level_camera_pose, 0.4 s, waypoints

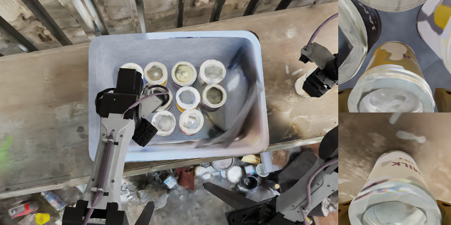R 441 809 249, -2 100 -2, 74 3 67, 69. L -100 805 116, -1 100 0, 76 0 -65, 79. Camera 885, 0 98 19, 100 0 0
R610702312498600498574503567069 L475701279499600500576500435079

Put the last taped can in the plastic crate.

R601681310500600503574498567064 L475691280500600502578501438079
